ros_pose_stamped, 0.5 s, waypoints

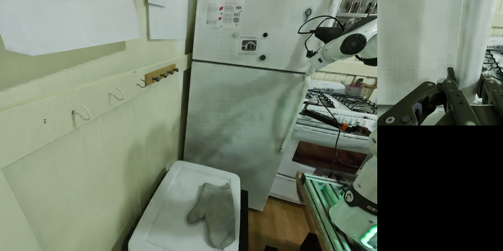R 622 83 805, 98 -3 -21, -2 -100 3, 28. Camera -536 468 871, 87 20 -46, 26 -96 8
pose: {position: {x: 0.6216, y: 0.0826, z: 0.8049}, orientation: {x: 0.777, y: -0.001, z: 0.630, w: 0.018}}
gripper: {position: 0.0282}

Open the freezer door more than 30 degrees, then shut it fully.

pose: {position: {x: 0.6253, y: 0.0801, z: 0.8059}, orientation: {x: 0.778, y: -0.002, z: 0.628, w: 0.006}}
gripper: {position: 0.0621}
